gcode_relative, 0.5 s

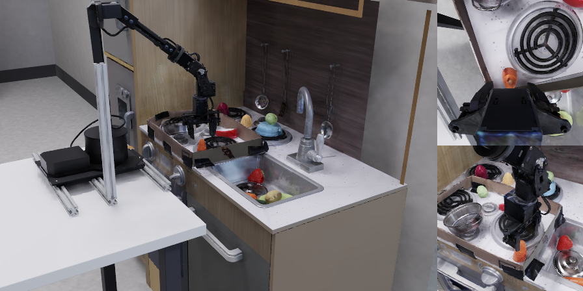R 229 -67 79, 0 -1 -100, 96 -26 0, 46. Camera -386 -1137 558, 49 78 -39, 85 -53 0

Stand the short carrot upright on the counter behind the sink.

G91 G1 X-0.6 Y-0.1 Z-21.3 A0.0 B-0.1 C0.7 S34.0
